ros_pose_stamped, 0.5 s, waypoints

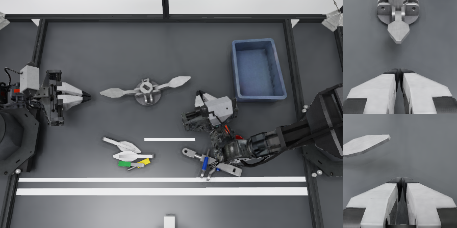R 135 -91 37, 90 25 -35, 27 -96 2, 0. L 118 237 54, 17 -88 -44, -98 -19 1, 0. Camera -130 -14 704, 29 1 -96, 0 -100 -1
right_pose: {position: {x: 0.1347, y: -0.0907, z: 0.0365}, orientation: {x: -0.812, y: -0.118, z: -0.566, w: 0.072}}
right_gripper: {position: 0.0000}
left_pose: {position: {x: 0.1182, y: 0.2372, z: 0.0535}, orientation: {x: 0.656, y: -0.540, z: 0.405, w: 0.338}}
left_gripper: {position: 0.0000}

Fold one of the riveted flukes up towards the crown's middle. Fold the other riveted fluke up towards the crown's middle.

right_pose: {position: {x: 0.1335, y: -0.0882, z: 0.0428}, orientation: {x: -0.811, y: -0.115, z: -0.567, w: 0.083}}
left_pose: {position: {x: 0.1183, y: 0.2370, z: 0.0535}, orientation: {x: 0.656, y: -0.540, z: 0.405, w: 0.338}}
